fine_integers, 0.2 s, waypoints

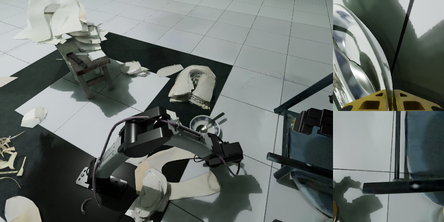R 259 -330 298, 46 -5 -89, -10 -99 0, 93. L 304 -43 25, 75 18 -64, -64 -7 -77, 3. Camera -116 -7 701, 61 21 -77, 32 -95 -1
25943,-33012,29850,30234,-1507,7363,9326,30406,-4341,2546,-17882,15248,-6433,331

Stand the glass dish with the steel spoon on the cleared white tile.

25936,-33007,29841,30239,-1502,7349,9315,26890,-6187,5933,-18206,15279,-7123,0
